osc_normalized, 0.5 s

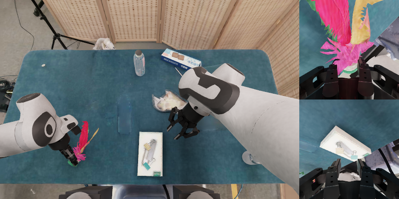R 297 -144 147, -42 49 -76, -77 -64 1, 34. L 200 278 75, -52 -16 -84, -53 -71 46, 30. Camera 151 -47 873, 37 0 -93, -1 -100 0

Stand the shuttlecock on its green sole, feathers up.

[0.000, 0.000, 0.000, 0.000, 0.000, 0.000, 0.20, 0.011, -0.004, 0.007, -0.428, -0.133, -0.326, 1.00]
